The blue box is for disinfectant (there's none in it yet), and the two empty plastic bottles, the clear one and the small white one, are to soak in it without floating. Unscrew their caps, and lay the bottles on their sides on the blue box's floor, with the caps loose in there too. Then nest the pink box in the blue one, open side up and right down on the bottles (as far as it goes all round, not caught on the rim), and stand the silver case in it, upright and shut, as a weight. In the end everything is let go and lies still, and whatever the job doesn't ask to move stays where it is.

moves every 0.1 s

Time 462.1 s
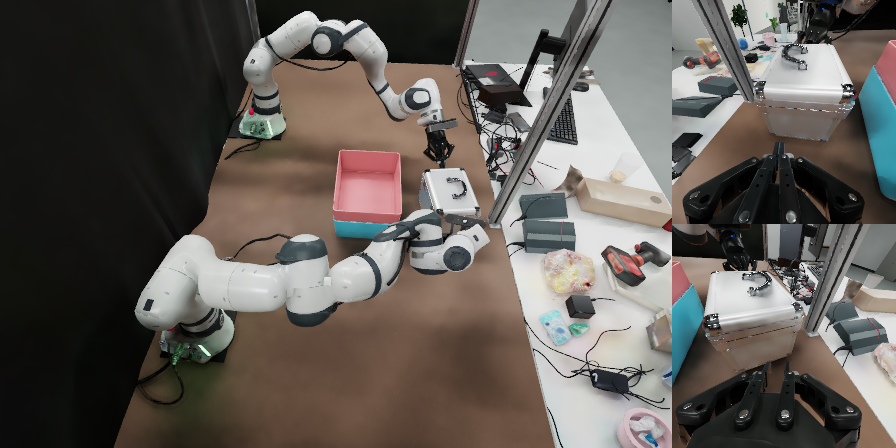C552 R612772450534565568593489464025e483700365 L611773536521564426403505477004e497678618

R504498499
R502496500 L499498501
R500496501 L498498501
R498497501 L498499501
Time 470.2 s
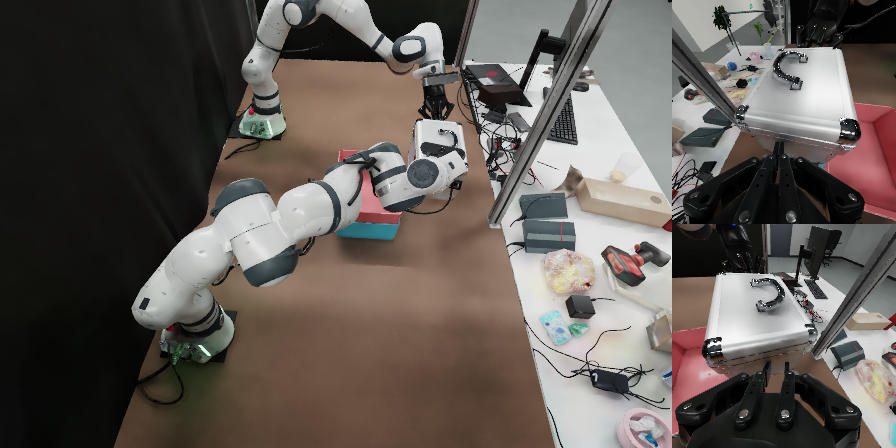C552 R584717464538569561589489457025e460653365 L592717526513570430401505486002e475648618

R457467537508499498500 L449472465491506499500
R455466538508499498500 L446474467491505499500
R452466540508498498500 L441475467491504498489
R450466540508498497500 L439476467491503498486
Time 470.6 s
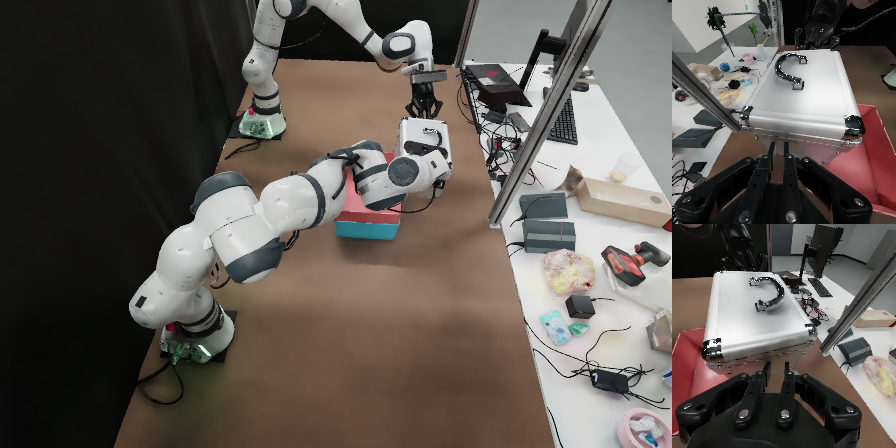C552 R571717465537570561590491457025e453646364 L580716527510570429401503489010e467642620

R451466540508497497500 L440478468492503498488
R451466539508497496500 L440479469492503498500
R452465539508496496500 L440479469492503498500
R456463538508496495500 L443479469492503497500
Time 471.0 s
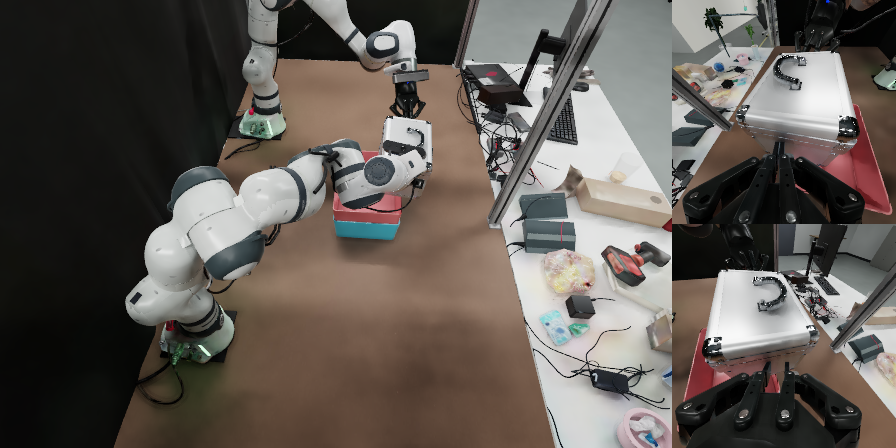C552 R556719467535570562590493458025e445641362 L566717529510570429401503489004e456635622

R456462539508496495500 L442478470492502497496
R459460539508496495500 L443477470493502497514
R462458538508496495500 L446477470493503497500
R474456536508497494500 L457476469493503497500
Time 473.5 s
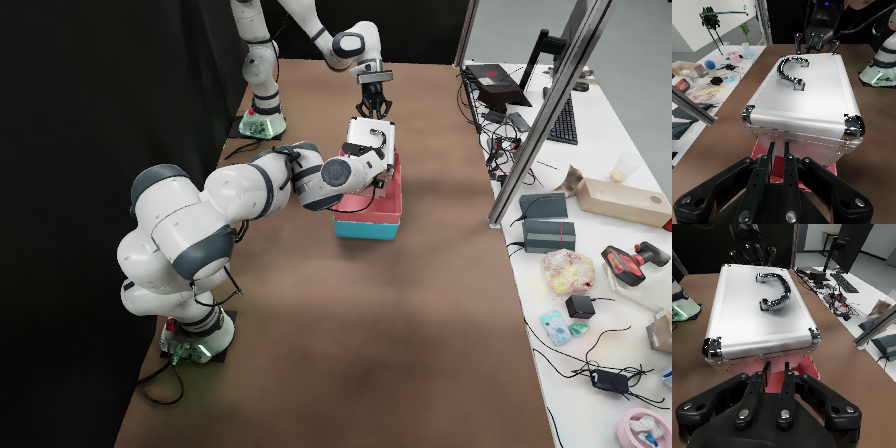C552 R528723470530571563593493463025e432635358 L539719532511570430401504488017e432629625

R509445536510500495500 L491471461492504498486
R509445536510500495500 L491471461492504498488
R509445536510500495500 L492471462492503498500
R509445536510500495500 L492471462492503498500
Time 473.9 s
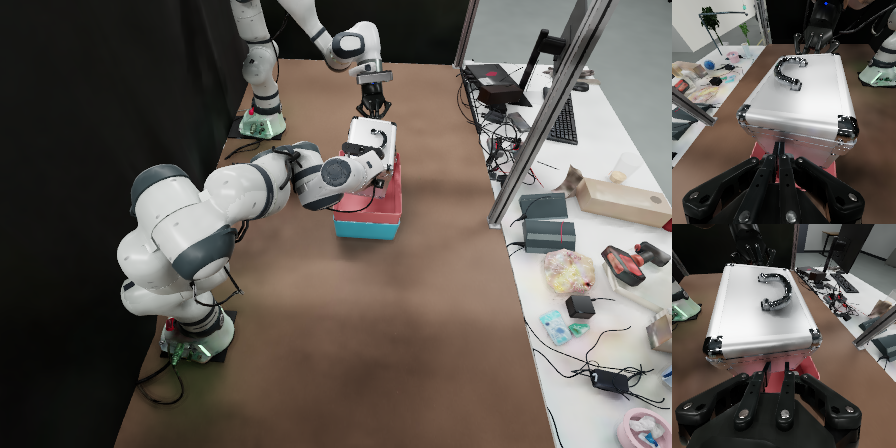C552 R528723470530571563593493463025e432635358 L538719532511570430401504488004e432629625

R511447536509500495500 L493475463491502498500
R514450537508499495500 L494478462490502498496
R520457538506496496500 L497489462488499498514
R527464539504493496500 L500499462486497498500
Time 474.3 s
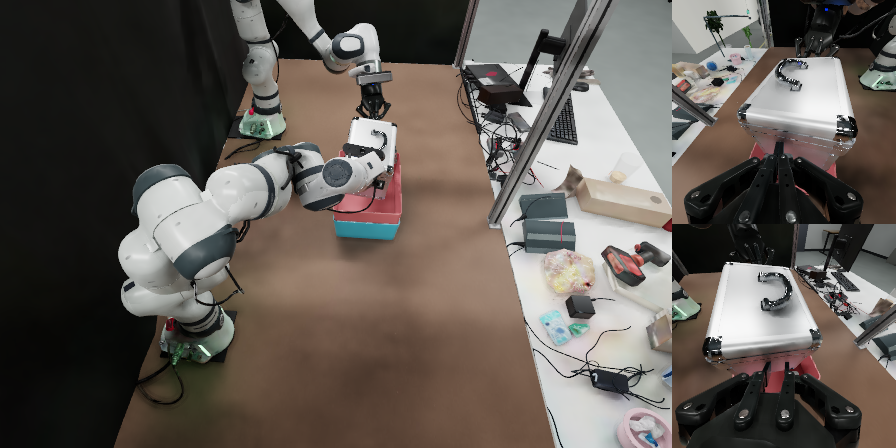C552 R529725470529572562593494464025e433635358 L538720532513567427401503485008e433629625

R529474540503492496500 L501513462487497498500
R528480542504492495500 L501523461489499499489
R523475544505494494500 L502517461491500499486
R516482545507494494500 L503519460492501499488
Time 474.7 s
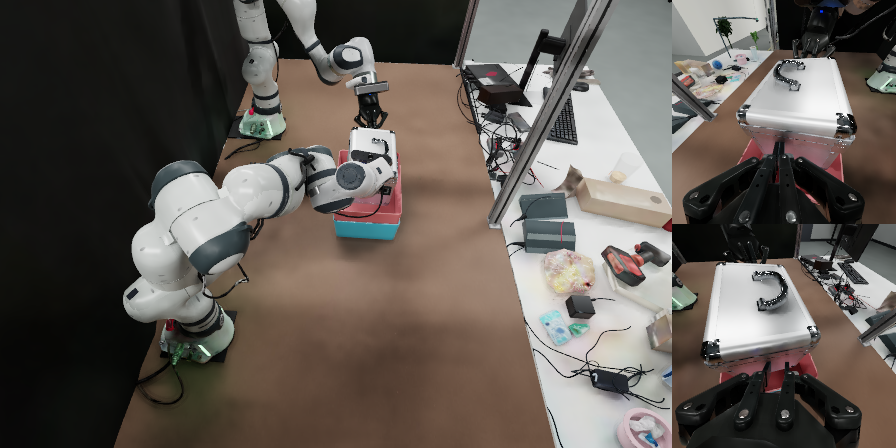C552 R534733470526576560594493467025e439637362 L538732532516564425402502481004e437630624

R513488544508495494500 L504519460492502498500
R513484544509495494500 L503509459492502498500
R511487545510495495500 L502508458493503498500
R511489546510495495500 L503505457493503498496
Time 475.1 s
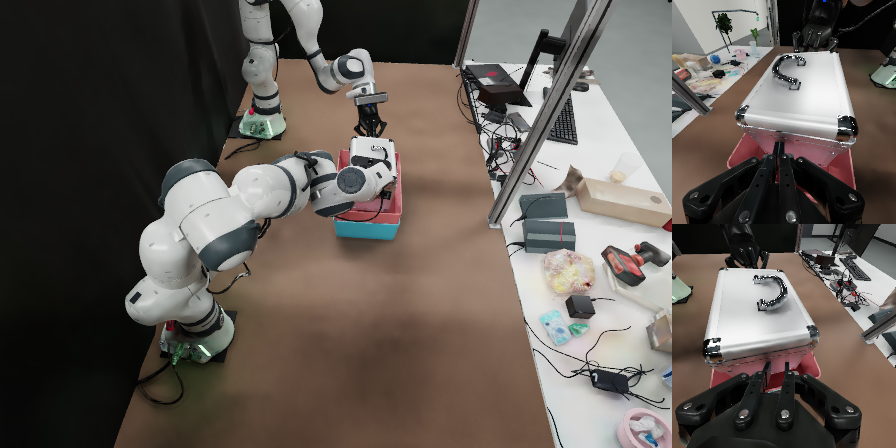C552 R534740470526577558594492468025e442639365 L538742533516564425402501480004e444631622

R510485545511495495500 L503496456493502497514
R510484545511495495500 L504494455493502497500
R510483545510495495500 L505492454492502497500
R510483546510496495500 L504491452492503498489
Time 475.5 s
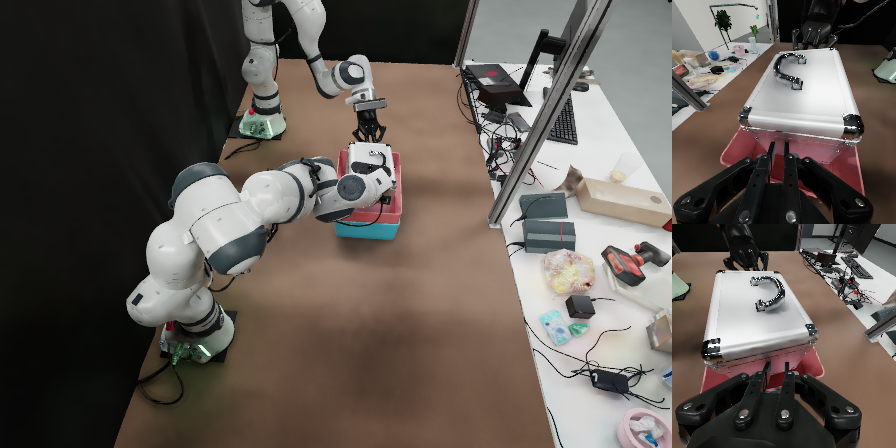C552 R535745470526576559594492468025e446641365 L537748533516565425402502480017e447632621

R509482548510496495500 L505490453492503498486
R508478548510495495500 L506486453492502498488
R508478548509495495500 L508485454491502497500
R508478548509495495500 L507484453491502497500
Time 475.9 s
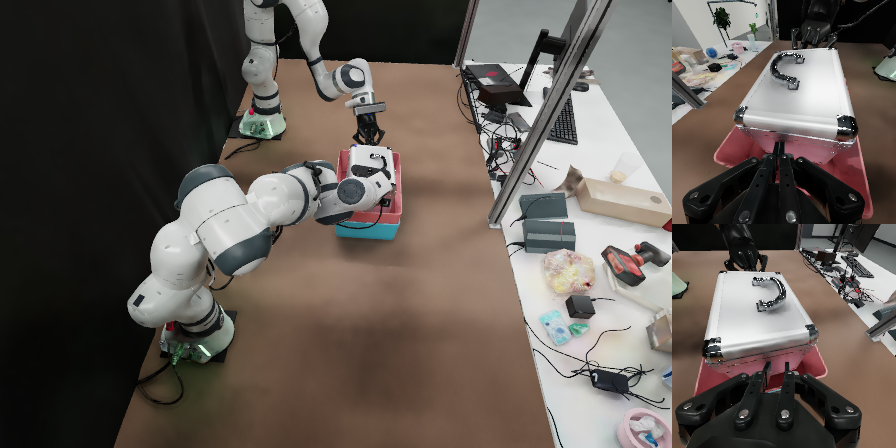C552 R535748470527576559594492468025e448643365 L537752533516565426402501480004e450633621

R509478548509495495500 L507484453491502497500
R509479548510495496500 L507485452492502497496
R509479548510495496500 L507485451492503497514
R509477548510496495500 L506482451492503497500
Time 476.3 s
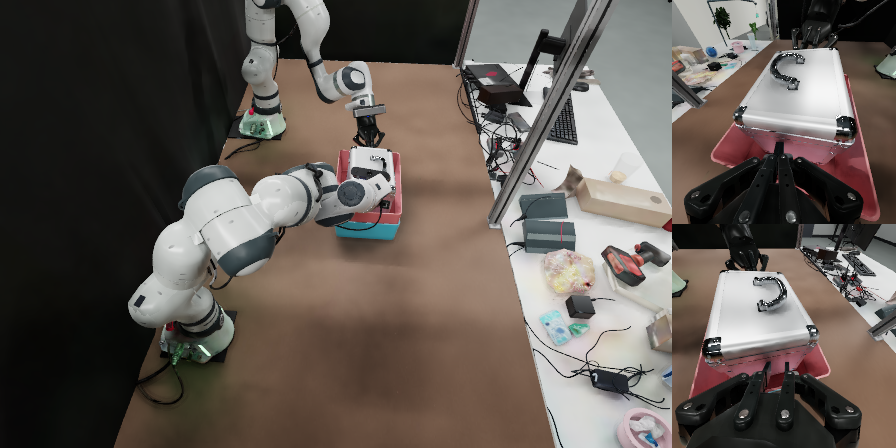C552 R535750470526576559594492468025e450644365 L537754533516565426402502480008e451634620

R510474548510496495500 L506480451491503497500
R508471549510496495500 L504479450491503498489
R507470550509495495500 L504478450491502498486
R507470550509495495500 L504478450491502498488
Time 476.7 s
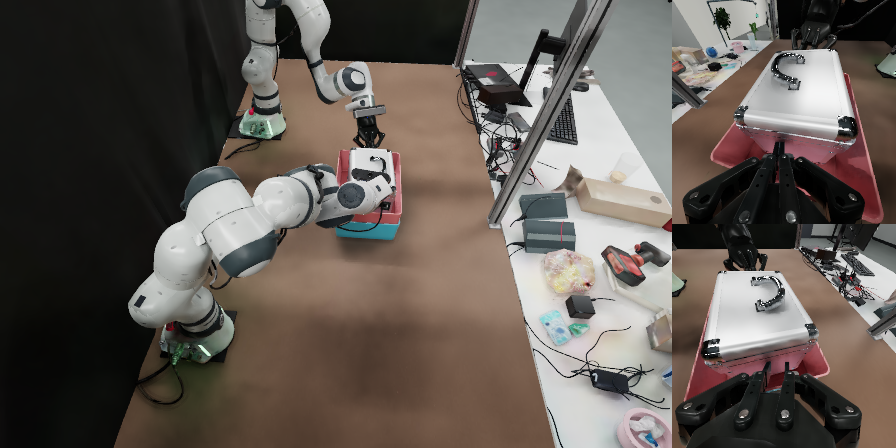C552 R535751470527576559594492467025e451644365 L537754533516565426402502480004e452634620

R507470549509495496500 L505478452491502498500
R507470549509495496500 L504478451491503498500
R507470549509495496500 L504478451491503498500
R507470549509495496500 L504478451491503498496
R507470549509495496500 L504478451491503498514
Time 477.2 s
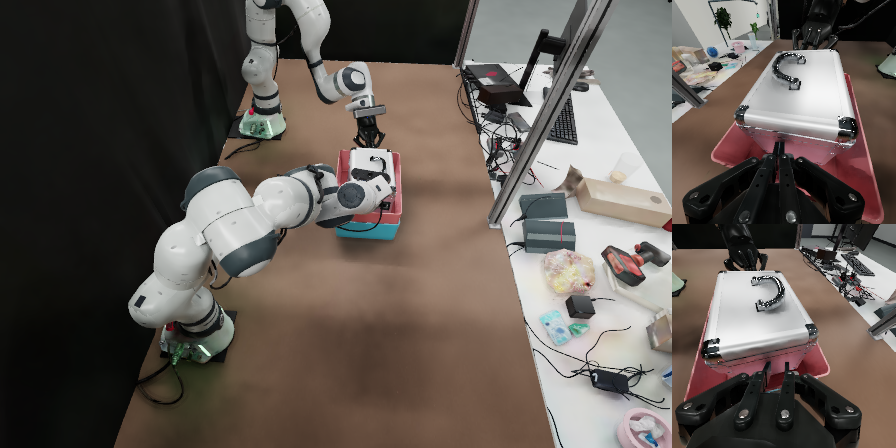C552 R535751470527576559594492468025e451644365 L538754533516565426402502480002e452634620

R507470549509495496500 L504478451491503498500
R508470548509495496500 L504478451491503498500
R507469549509495496500 L503477450491504498489
R507469550509495496500 L503477450491503498486
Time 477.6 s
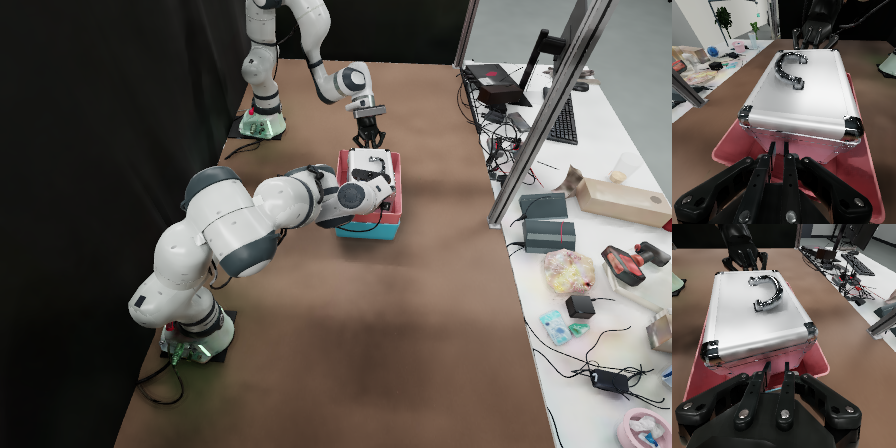C552 R535751470527576559594492467025e451644365 L538754533517565426402502480010e452634620

R507469550509495496500 L503477450491503498487
R507469550509495495500 L503479452491503498500
R507469550509495495500 L503479452491503498500
R507469550509495496500 L503479452491503498500
R506469543510495496500 L503479459491503498496
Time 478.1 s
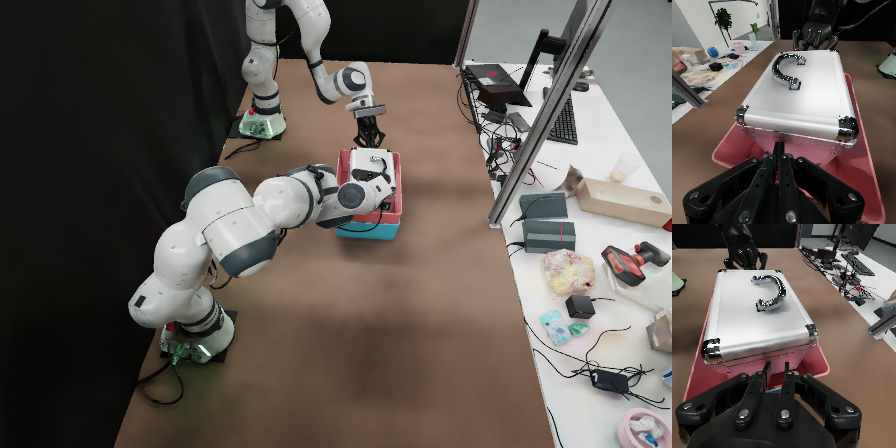C552 R535751470527576559594492467025e451644365 L538754532517565426402502480003e452634620

R506469537510495496500 L504479465491503498514
R505466524510495496500 L505476478491503498500
R505463511509495495500 L506473490491503498500
R506449496509496495500 L507458505492503498489
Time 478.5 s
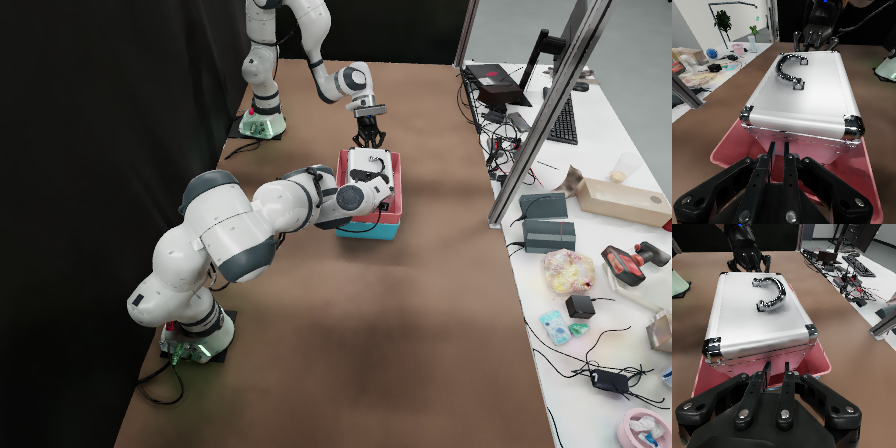C552 R534749469526575561595493468025e449644361 L538753532515563424402500481017e451634621

R507437482508496495500 L510445523494502497487
R506427467506496495500 L510431542496501497488
R505423454504496496500 L507425556497500498500
R505426450503496495500 L503429557
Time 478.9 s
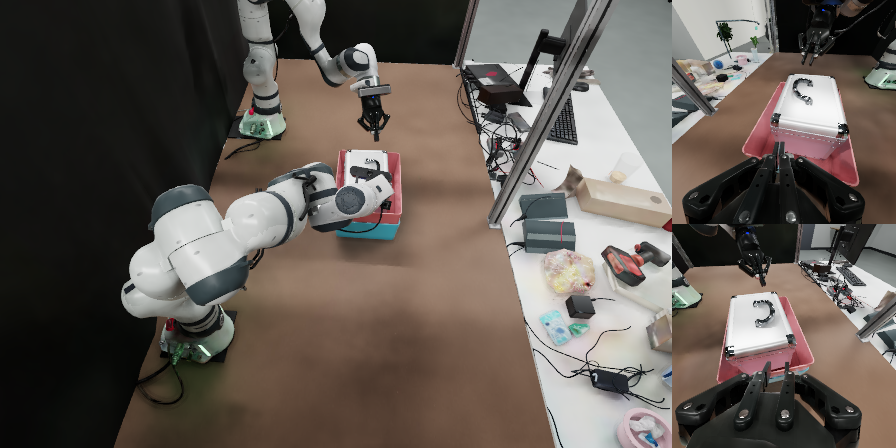C552 R533734457526572564595494468025e438641348 L541737545514560421401501483004e441630625

R504430452502497495500 L502435553
R505441467503497495500 L501450538
R505448481504497495500 L502463524
R506457496505497495500 L503478510
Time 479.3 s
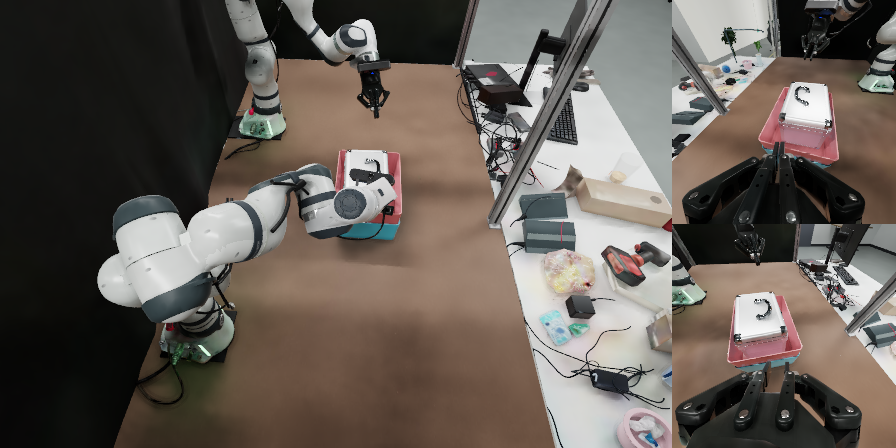C552 R532724444526574562595493469025e426638340 L541724558515559421402501482004e428628629

R507463504505497495500 L504487501
R508467508505497495500 L505491497
R509468508505497495500 L506491496
R510468508505498495500 L507490496
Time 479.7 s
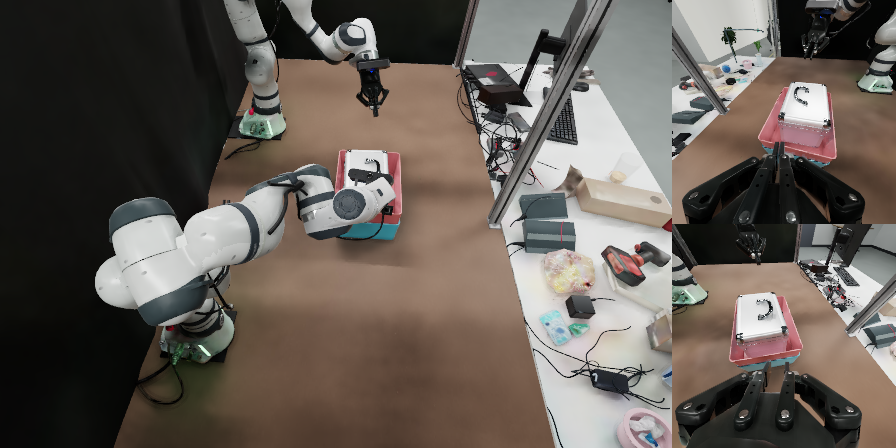C552 R531723443525574563595493470025e425639339 L540723559515560421402501482004e427628629

R510467508505498495500 L507490496
R511469506505498496500 L506491497
R509477503504499497500 L505494498
R506487501 L503497499
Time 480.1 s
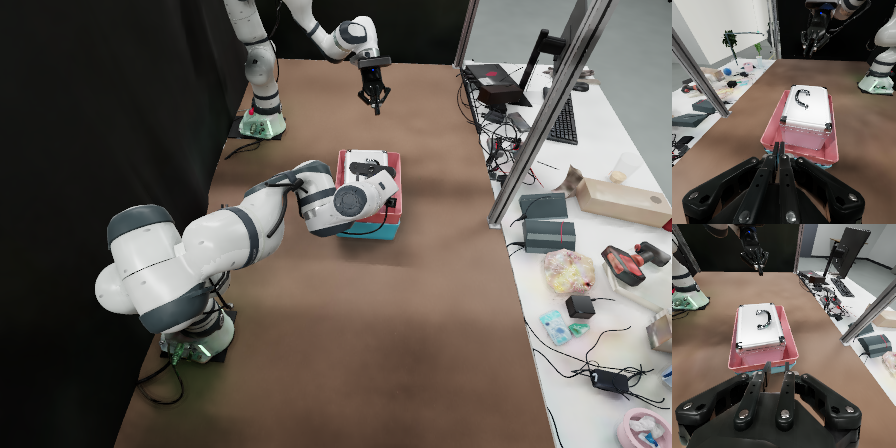C552 R534716445528570566595490470025e425640336 L542721558516559421402502482004e427628629

R501496501
R499502501
R499504501
R500504501 L500502499
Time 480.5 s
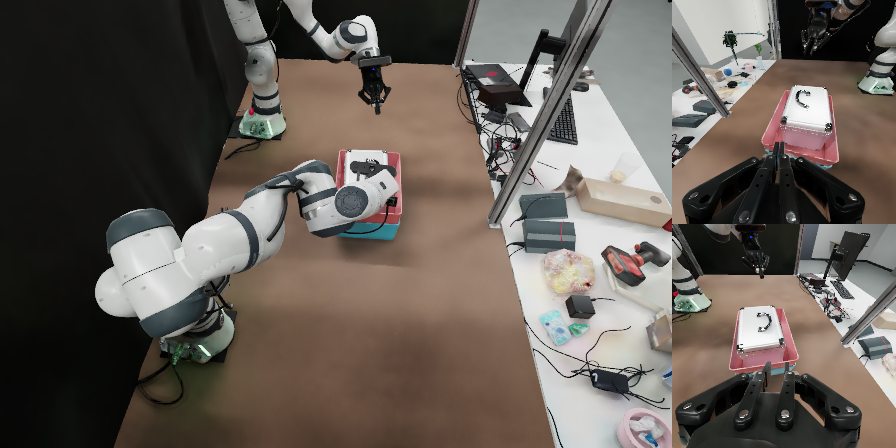C552 R533715445527569567595491471025e426641335 L542720558516559420402502482004e427628629

R501503501 L500502499
R501503501 L500502499
R501503500 L500502499
R501503500 L500502499
R501503500 L500502499
R502503500 L500502499
R502503499 L500502499
R502503499
R502502499
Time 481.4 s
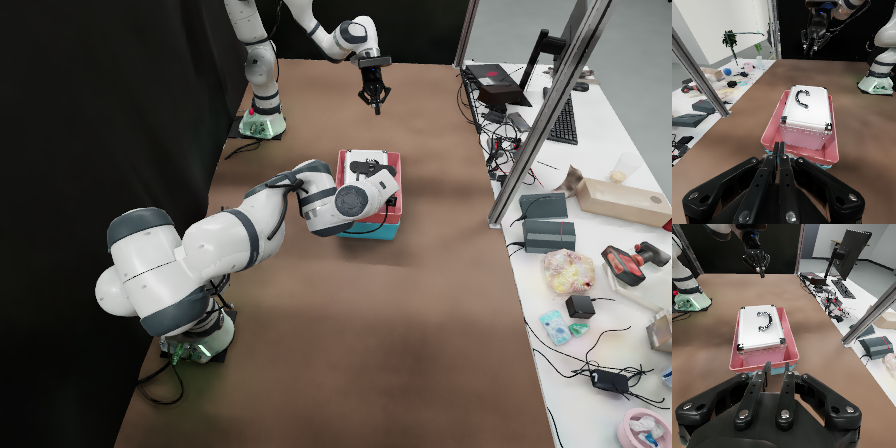C552 R533715445527570567595491471025e426640335 L542721558515559420402502482004e427628629

R502501499
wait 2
R502499500
R502498500
R501498500
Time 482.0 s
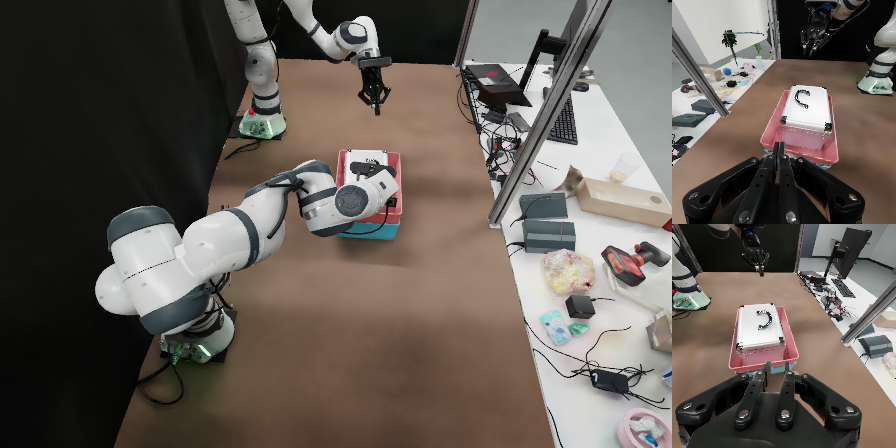C552 R534716445527570566595491471025e426640336 L542721558515559420402501482004e427628629

R501498501
hold
hold
hold
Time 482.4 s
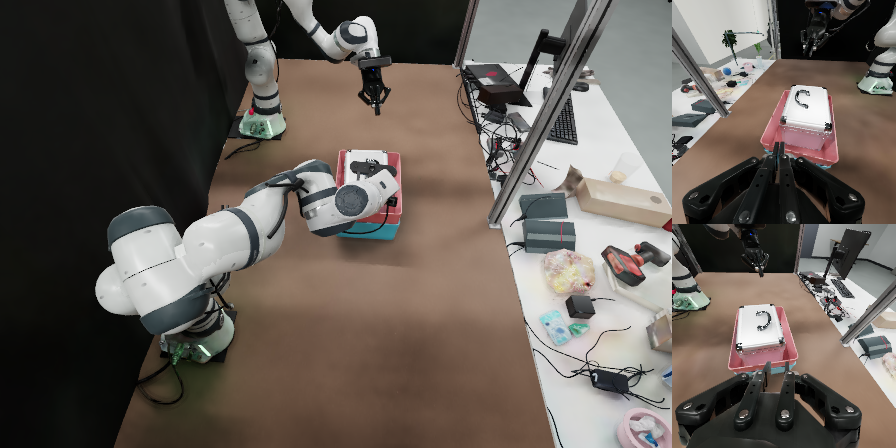C552 R534716445527570566595490471025e426640336 L542721558515559420402501482004e427628629

hold
hold
hold
hold
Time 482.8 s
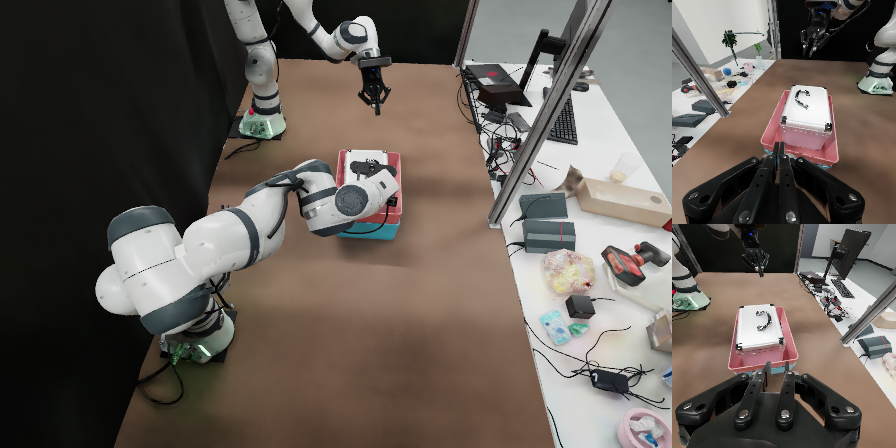C552 R534716445527570566595490471025e426640336 L542721558515559420402502482004e427628629

hold
hold
hold
hold
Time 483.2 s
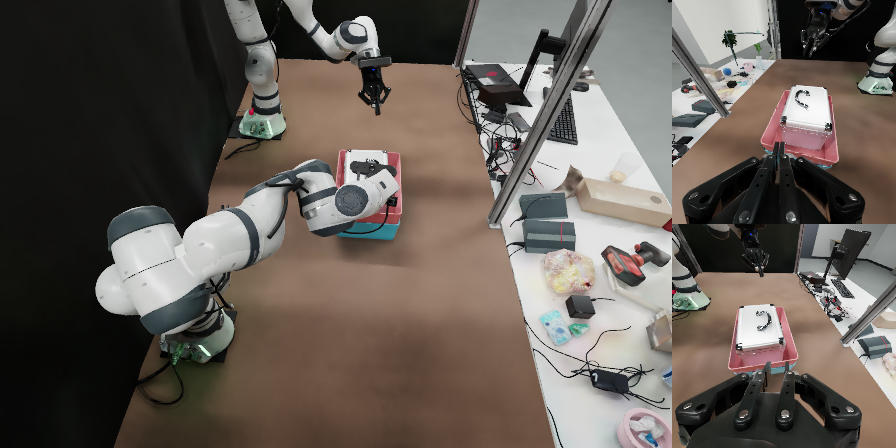C552 R534716445527570566595490471025e426640336 L542721558515559420402502482004e427628629

done
